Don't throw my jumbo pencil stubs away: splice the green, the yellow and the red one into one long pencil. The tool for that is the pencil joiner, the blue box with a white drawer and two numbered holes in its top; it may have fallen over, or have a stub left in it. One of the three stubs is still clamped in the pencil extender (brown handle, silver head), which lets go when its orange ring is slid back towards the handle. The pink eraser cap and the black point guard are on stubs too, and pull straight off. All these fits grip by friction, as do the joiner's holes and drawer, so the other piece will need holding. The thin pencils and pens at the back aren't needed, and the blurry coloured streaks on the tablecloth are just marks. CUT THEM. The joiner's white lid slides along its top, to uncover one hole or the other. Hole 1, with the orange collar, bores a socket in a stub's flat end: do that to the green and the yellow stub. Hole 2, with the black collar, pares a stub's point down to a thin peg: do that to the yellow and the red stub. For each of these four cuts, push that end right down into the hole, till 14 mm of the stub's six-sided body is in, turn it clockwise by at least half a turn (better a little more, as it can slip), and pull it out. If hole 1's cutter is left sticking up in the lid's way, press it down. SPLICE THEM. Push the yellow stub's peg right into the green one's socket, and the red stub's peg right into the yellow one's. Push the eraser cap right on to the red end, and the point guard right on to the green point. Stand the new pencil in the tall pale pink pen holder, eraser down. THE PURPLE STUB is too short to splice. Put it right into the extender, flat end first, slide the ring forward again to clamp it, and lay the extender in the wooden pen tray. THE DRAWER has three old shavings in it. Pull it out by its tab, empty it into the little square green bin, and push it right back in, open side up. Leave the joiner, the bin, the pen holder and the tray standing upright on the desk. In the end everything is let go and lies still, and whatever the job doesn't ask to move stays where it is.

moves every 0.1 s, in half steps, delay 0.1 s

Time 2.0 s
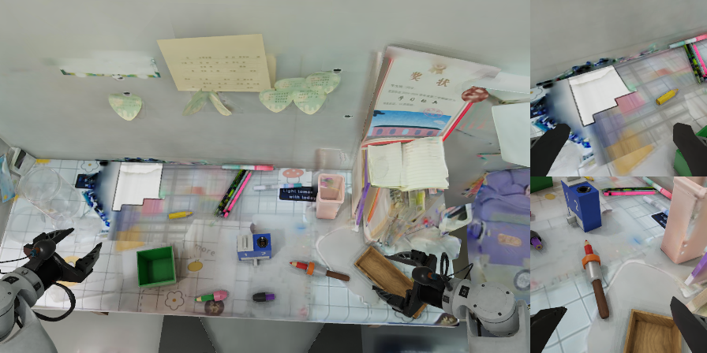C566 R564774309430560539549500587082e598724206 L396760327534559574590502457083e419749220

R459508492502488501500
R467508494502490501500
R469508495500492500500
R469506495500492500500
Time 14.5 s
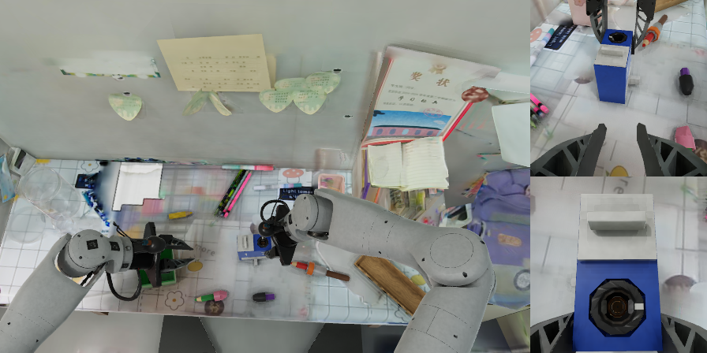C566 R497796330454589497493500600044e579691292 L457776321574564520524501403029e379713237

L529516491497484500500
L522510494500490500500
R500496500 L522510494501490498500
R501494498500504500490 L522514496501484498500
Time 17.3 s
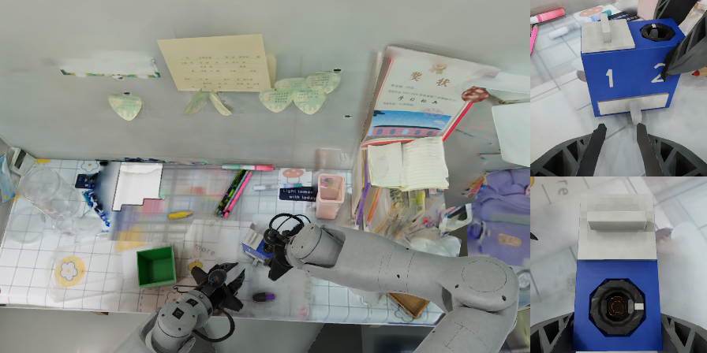C566 R501795326460589522548500587044e591698282 L484795318548559565580501440029e403739215

R496498502 L511508495500494500500
R496498505 L510506497500494500500
R496498505502502501490 L510508497500494497500
R495498504 L510508497
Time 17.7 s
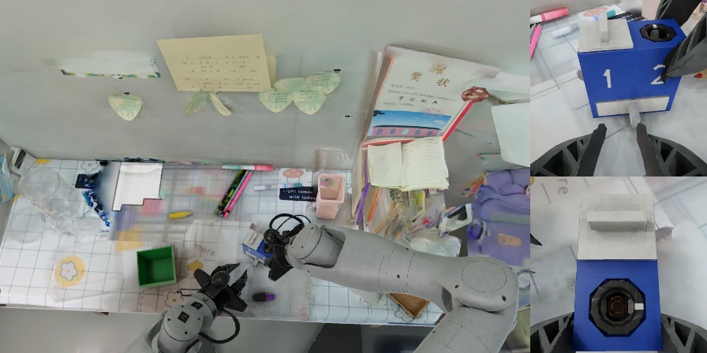C566 R501795326461589522549500587044e591699282 L485796318545558567583501444029e406741214

R494498501 L510506497501496498500
R494498501 L508504499501494498500
R494500501 L510506497500494500500
R494500501 L511506498500494500500
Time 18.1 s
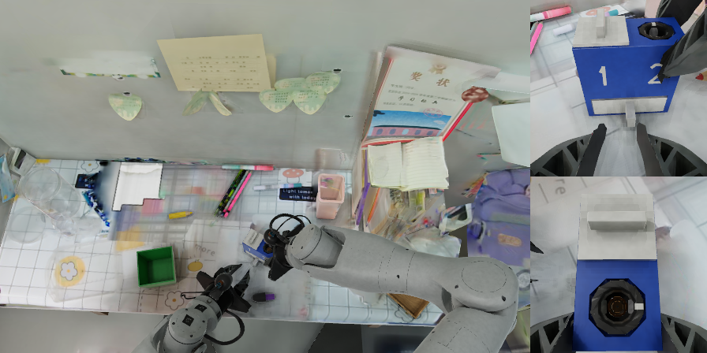C566 R501795327461589522549500587044e591699282 L487797318543558569585501447029e408742212

R496500502 L511506498501494498500
R497500500500502500490 L510506497
L505504496
hold
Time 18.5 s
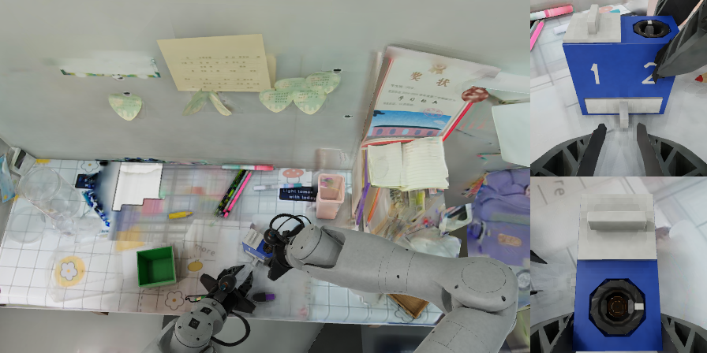C566 R501795327461589523550500586044e591699282 L488798318541557571586501449029e411743211

hold
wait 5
L505506506
L509510511
L512508514
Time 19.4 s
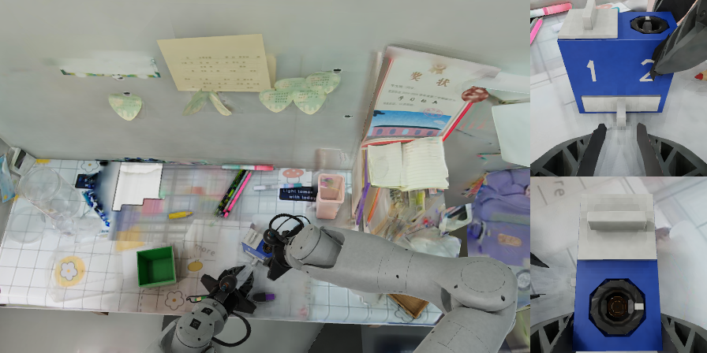C566 R501795327461589523550500586044e591699282 L489799318541557571586500450029e412744212

L512506514500500497500
L511506513
L509506511
L509504511
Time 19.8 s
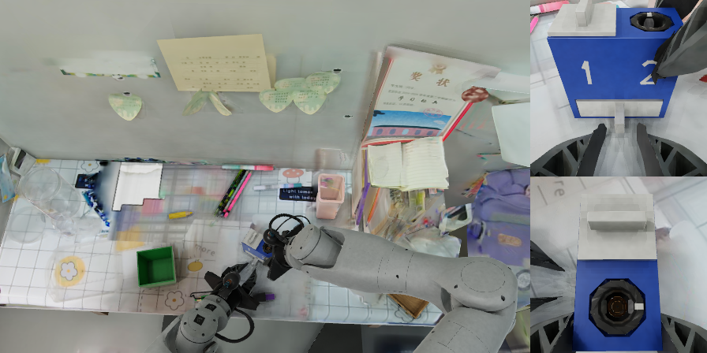C566 R501795327461589523550500586044e591699282 L490801320541557571587500450029e414745213

L507502507
L505502506
L505502506
L506502509
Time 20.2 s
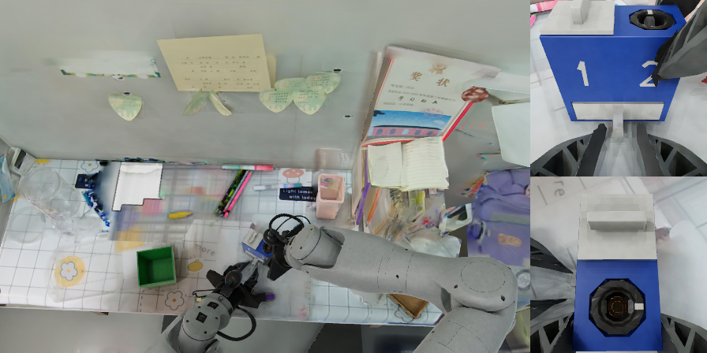C566 R501795327461589523550500586044e591699282 L491802321541557571587499450029e415746215

L506504509
L506504509
L506502509
L506502509
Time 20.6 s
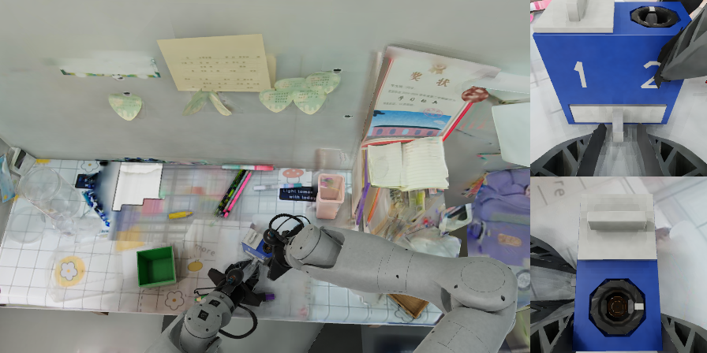C566 R501795327461589523550500586044e591699282 L492803322541557571587499450029e416747216

L506504509
L506504509
L506502509
L506502509
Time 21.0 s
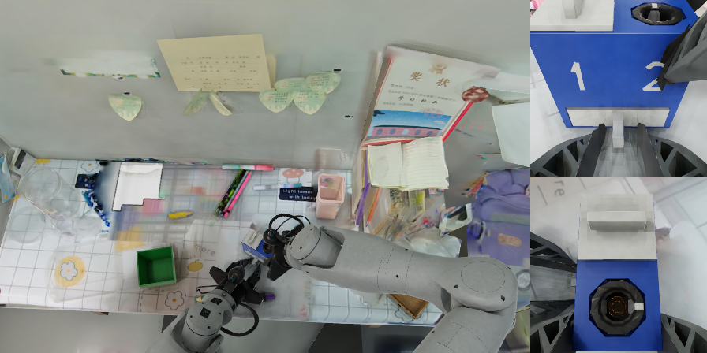C566 R501795327461589523550500586044e591699282 L493804324541557571587499450029e417748217

L505500506
L502498504
hold
hold
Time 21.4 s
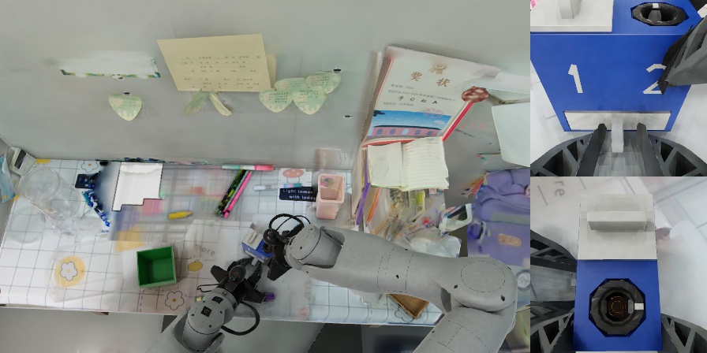C566 R501795327461589523550500586044e591699282 L494804325542557571587499450029e418748218

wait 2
L502498501500500500472
L500500500500500500472
L500500500500500500485
L500500500500500500493
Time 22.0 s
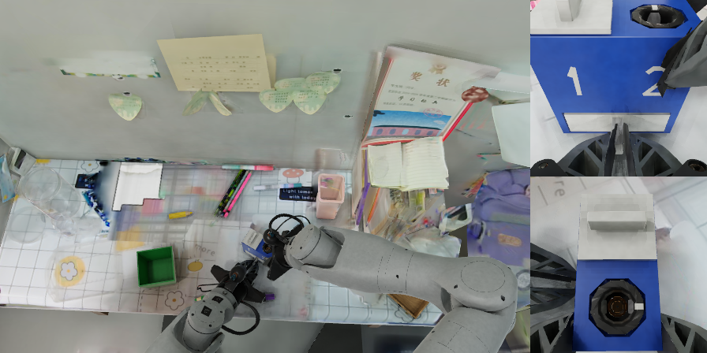C566 R501795327461589523550500586044e591699282 L494804325542557571586499450008e417748218

L500500500500500500494
L500500500500500500494
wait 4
L494500491
L487500481
L483500473
L484502471
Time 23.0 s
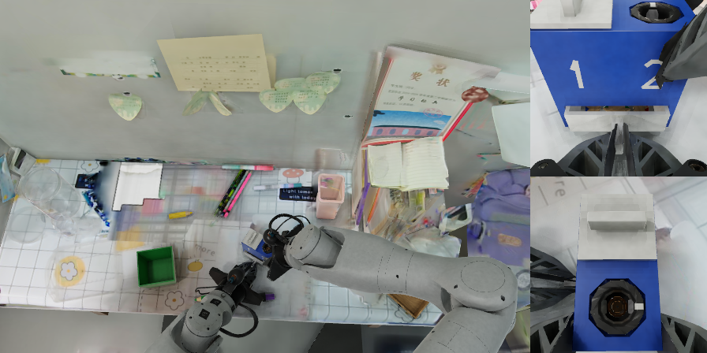C566 R501795327461589523550500586044e591699282 L492804323542557571586499449008e416747216

L484502471
L483502473
L483500473
L481498472
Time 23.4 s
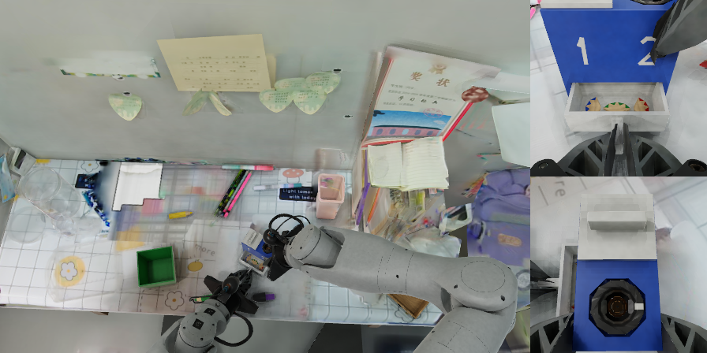C566 R501795327461589523550500586044e591699282 L489804317542557571586499450008e413744212

L480498473
L482500477
L457468494504498498493
L433436508509498494493
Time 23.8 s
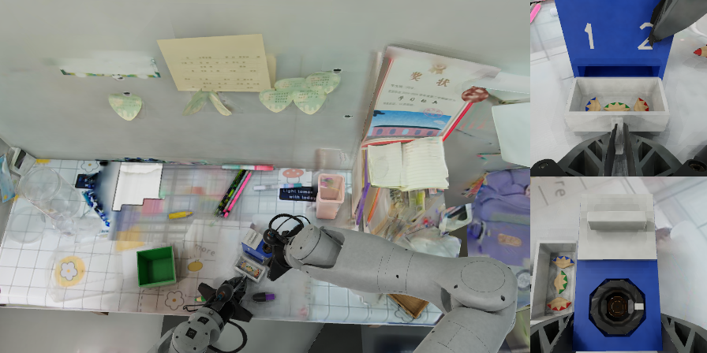C566 R501795327461589523550500586044e591699282 L485803313542556571586499450008e409740209

L417422516514496495493
L415426515514496495493
L415432512512498494493
L410440509512498497493
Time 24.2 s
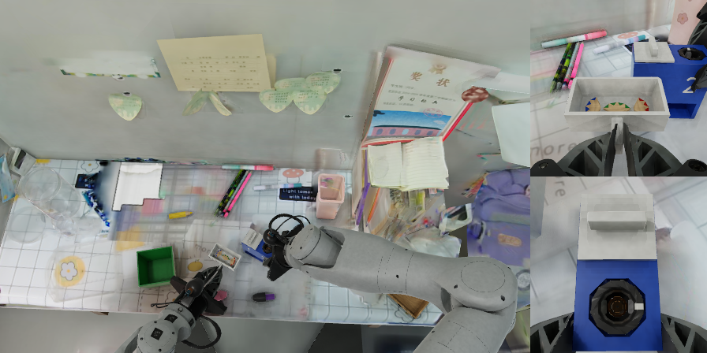C566 R501795327461589523550500586044e591699282 L470787317543547577588499452008e399731205

L434466502508498499493
L459488495503498500493
L471492496502500497493
L471492499
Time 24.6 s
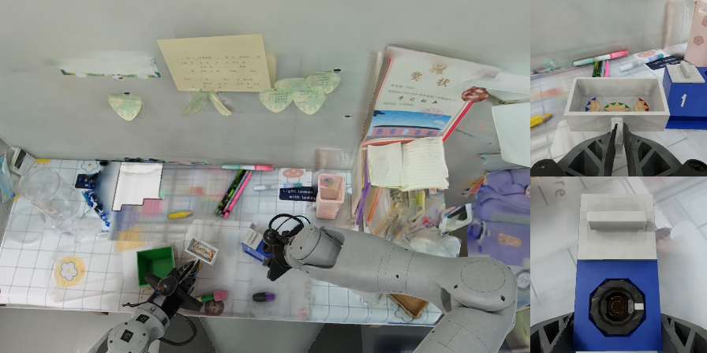C566 R501795327461589523550500586044e591699282 L458780319543541581588500453008e392722203

L470494498503498500493
L471492499
L470494498503498500493
L474494498
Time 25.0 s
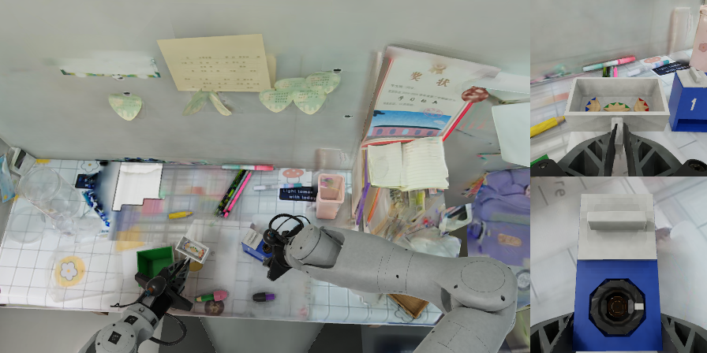C566 R501795327461589523550500586044e591699282 L453777319543538582589500454008e391718201

L474500496501500498493
L472498497502500497493
L468500497503498500493
L468500497503498500493
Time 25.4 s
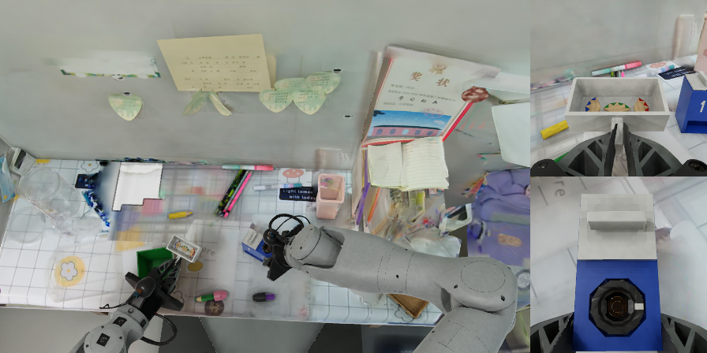C566 R501795327461589523550500586044e591699282 L448776319543535583589500454008e390716200

L468500497501498498493
L468500497503498500493
L468498497504500498493
L469500495
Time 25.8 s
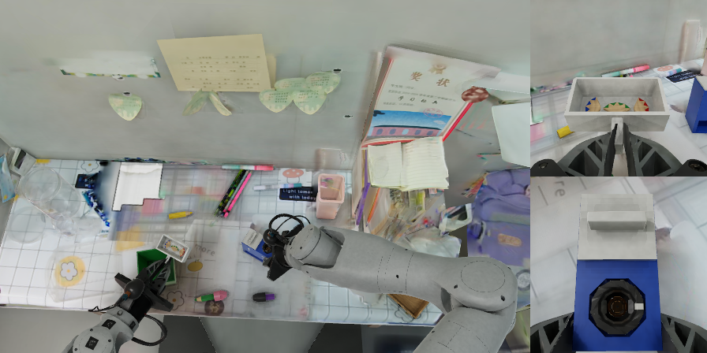C566 R501795327461589523550500586044e591699282 L442775318543532584589500455008e390714199

L471500496503498500493
L475500497
L477502498
L478500499501498498493
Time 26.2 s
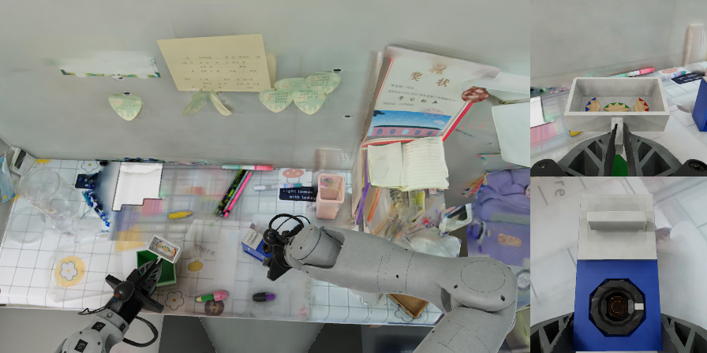C566 R501795327461589523550500586044e591699282 L437775318543530585589500455008e389712198

L482500497
L482500497
L484500498501500498493
L484500498
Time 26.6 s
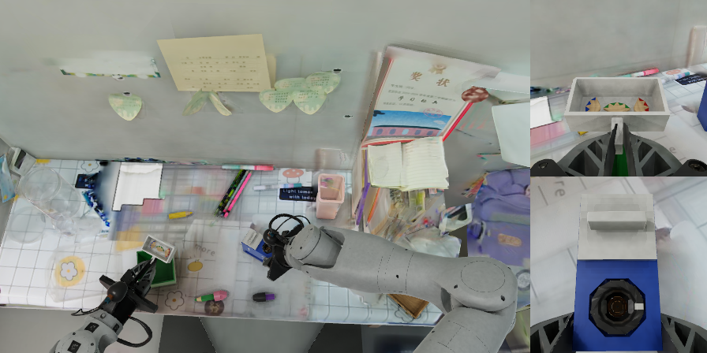C566 R501795327461589523550500586044e591699282 L434774318543529586589500455008e389711197

L487502498503498500493
L488500499
L490502497
L488500499
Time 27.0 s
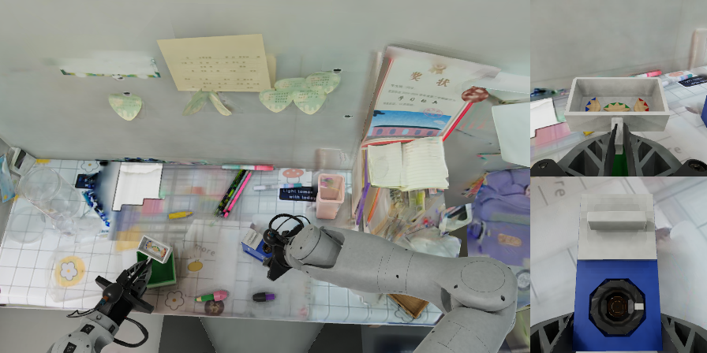C566 R501795327461589523550500586044e591699282 L431774318543527586590500456008e389711197

L487500498
L488500499
L490500497501500498493
L490500497
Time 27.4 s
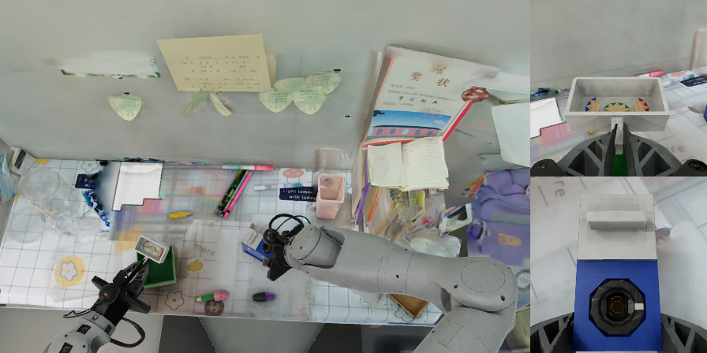C566 R501795327461589523550500586044e591699282 L429774318543527586590500456008e389711197

L487502498
L488500499
L488500499501498498493
L493500500
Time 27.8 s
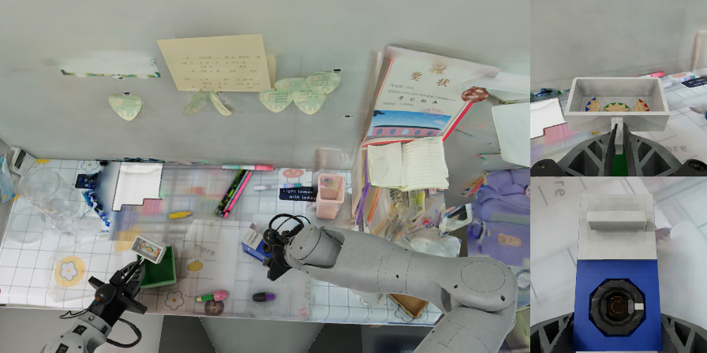C566 R501795327461589523550500586044e591699282 L428774318543526587590500456008e389711197

hold
hold
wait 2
L511500495
L521500491
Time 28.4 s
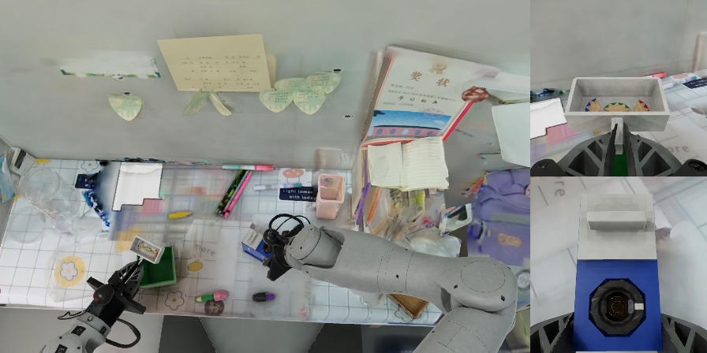C566 R501795327461589523550500586044e591699282 L427774317542526587590500456008e390711196

L519500491517512535493
L506502495533522571493
L501500498539524580493
L500498500540524581493
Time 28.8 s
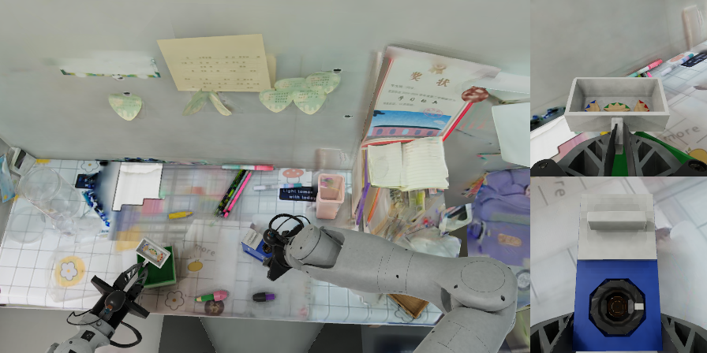C566 R501795327461589523550500586044e591699282 L430774316543526587579536450008e390711196

L500498500540524581493
L499496502540522581493
L498496503540522578493
L500494503540524578493
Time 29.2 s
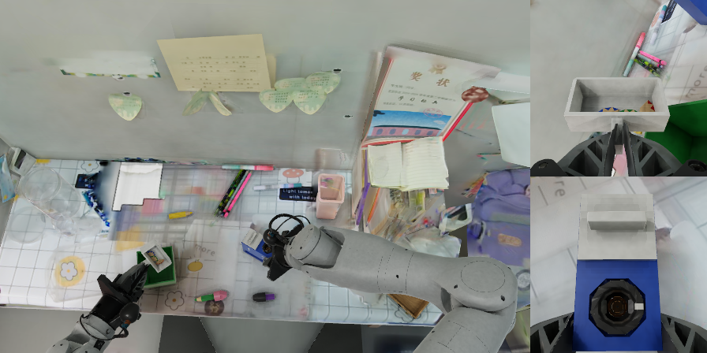C566 R501795327461589523550500586044e591699282 L430775316542526587532585458008e391712195

L498496503540524581493
L499496502540524581493
L503498500540526581493
L507500497539526580494
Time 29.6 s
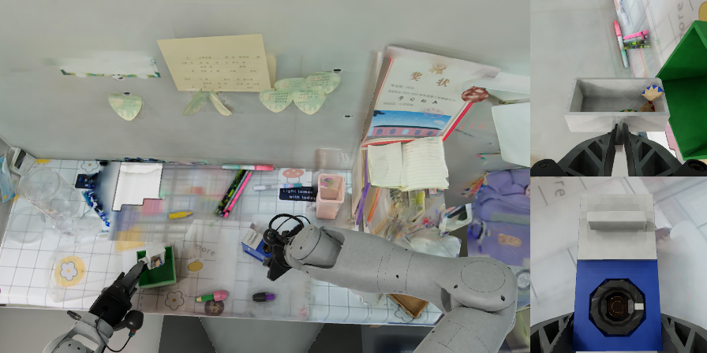C566 R501795327461589523550500586044e591699282 L429774317541526587470595486008e390711196

L505500496539526580493
L505500496537526581494
L505500496537526581494
L508500496539526580494
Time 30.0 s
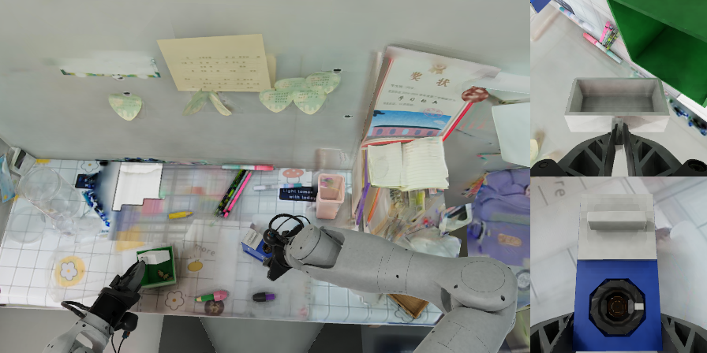C566 R501795327461589523550500586044e591699282 L428774317541526587422559519008e387708199

L508502496522516545494
L506502495503506510494
hold
hold
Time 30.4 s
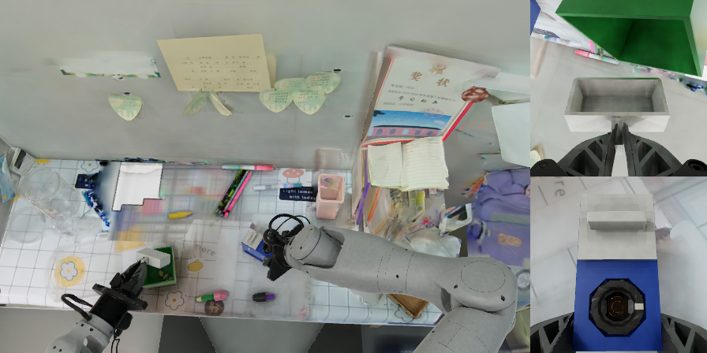C566 R501795327461589523550500586044e591699282 L429774316542526587412533533008e385706201

L503498500483490465494
L503498500466480431494
L502496501463476421494
L500496503464476420494
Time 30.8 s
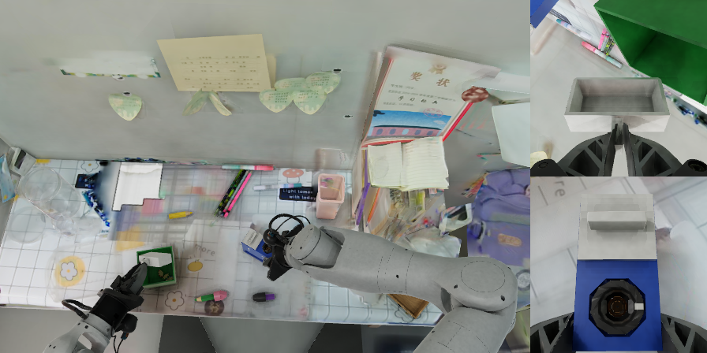C566 R501795327461589523550500586044e591699282 L430775316542527586425564516008e385706200

L499494504463474419493
L496496502461474420493
L498496503463474421493
L498496503464476420493
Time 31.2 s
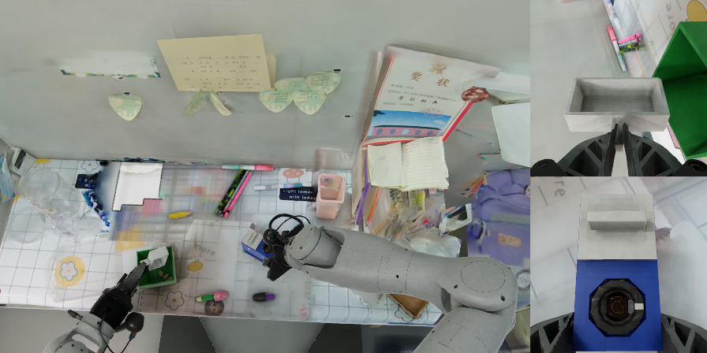C566 R501795327461589523550500586044e591699282 L430775316543527586476595482008e388708198

L499496502463476419493
L496498502461474420493
L498498503463474421493
L500496503463476421493
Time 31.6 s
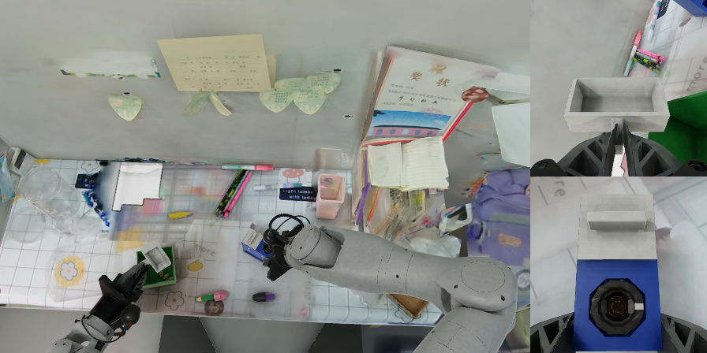C566 R501795327461589523550500586044e591699282 L429774316542526587538582457008e390710196

L502498501461476420493
L503498500461478420493
L506498499461478420493
L504500498461478420493
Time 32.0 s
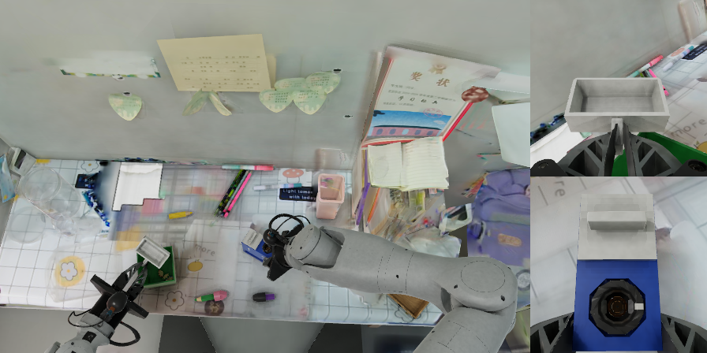C566 R501795327461589523550500586044e591699282 L429774317542526587582530452008e390711196

L516504499476488455493
L526506499491498491493
L533502502496502502493
L532500503
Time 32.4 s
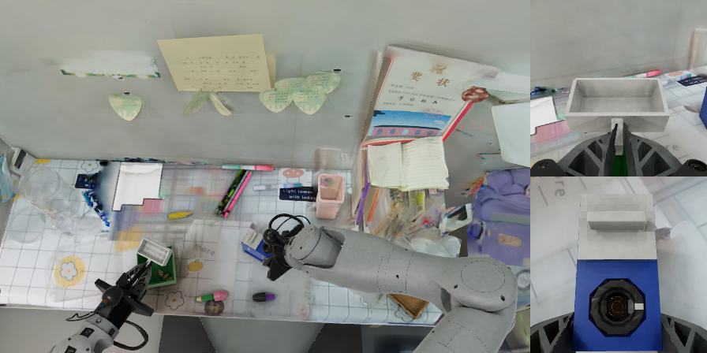C566 R501795327461589523550500586044e591699282 L432775316542528586590500456008e390711196

L532500503497502500493
L532502503496502502493
L533500502
L523498502
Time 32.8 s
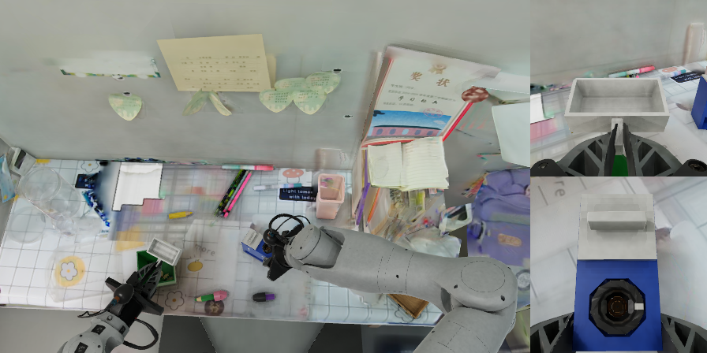C566 R501795327461589523550500586044e591699282 L438775317542531585590500455008e390712197

L523500502497502500493
L528502503495500504493
L532500503
L533500502497502500493
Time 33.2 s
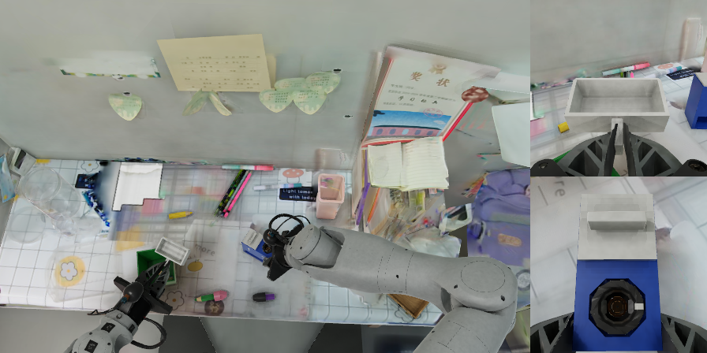C566 R501795327461589523550500586044e591699282 L443776317542533584589500455008e390714198

L532502503496502502493
L534500505
L532500503497502500493
L520500502
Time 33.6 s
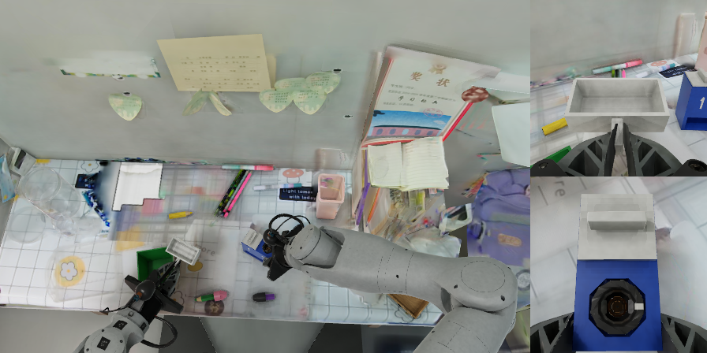C566 R501795327461589523550500586044e591699282 L449777317542536583589500454008e391716199

L520500502499502502493
L526506502498502503493
L532506501496502502493
L532506501
